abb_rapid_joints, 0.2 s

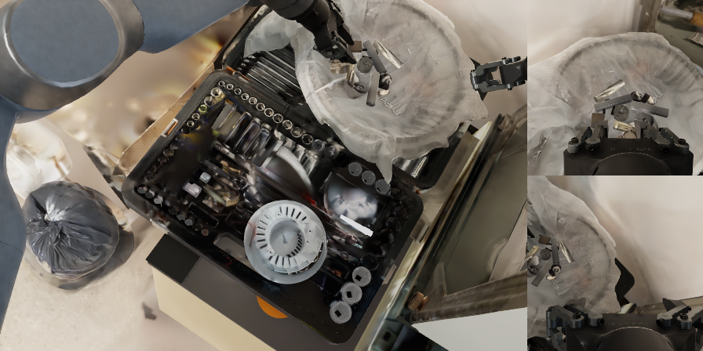R joints -102 -71 45 86 128 -28 3, 674 -265 231, 54 -8 -84, 43 -83 36, 103. L joints 150 81 -85 -36 -86 15 45, 721 -57 77, 22 -63 -74, -94 -34 1, 36. Camera 143 51 870, 36 -4 -93, 29 -95 15
T_ROB_R: MoveAbsJ [-101.8,-70.8,45.3,86.5,127.8,-27.9,3.0], vmax, fine, tool0;
T_ROB_R: g_MoveTo 103.2;
T_ROB_L: MoveAbsJ [149.6,81.4,-84.9,-36.4,-85.6,14.6,45.2], vmax, fine, tool0;
T_ROB_L: g_MoveTo 36.5;

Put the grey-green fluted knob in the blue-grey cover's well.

T_ROB_L: MoveAbsJ [150.9,86.3,-83.7,-30.8,-84.5,17.5,46.6], vmax, fine, tool0;
T_ROB_L: g_MoveTo 36.2;
